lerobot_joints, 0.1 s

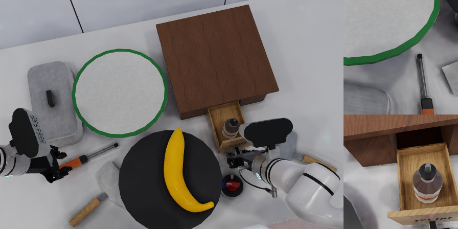R joints -1 107 -124 -108 -168 -65 223, 302 -187 35, 42 12 -90, -2 -99 -14, 30. L joints -42 -83 132 45 74 59 -95, 384 213 55, 8 -43 -90, -98 -19 0, 29. Camera 109 27 1024, 32 -8 -94, -25 -97 0
{"right_j1.pos": -1.0, "right_j2.pos": 107.0, "right_j3.pos": -123.9, "right_j4.pos": -107.6, "right_j5.pos": -168.1, "right_j6.pos": -64.9, "right_j7.pos": 222.6, "right_grip.pos": 48, "left_j1.pos": -41.7, "left_j2.pos": -83.2, "left_j3.pos": 132.4, "left_j4.pos": 44.6, "left_j5.pos": 74.1, "left_j6.pos": 58.7, "left_j7.pos": -95.1, "left_grip.pos": 47}

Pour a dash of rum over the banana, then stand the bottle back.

{"right_j1.pos": -2.0, "right_j2.pos": 106.5, "right_j3.pos": -124.1, "right_j4.pos": -111.0, "right_j5.pos": -168.3, "right_j6.pos": -67.2, "right_j7.pos": 223.0, "right_grip.pos": 49, "left_j1.pos": -41.7, "left_j2.pos": -83.2, "left_j3.pos": 132.4, "left_j4.pos": 44.6, "left_j5.pos": 74.1, "left_j6.pos": 58.7, "left_j7.pos": -95.1, "left_grip.pos": 49}
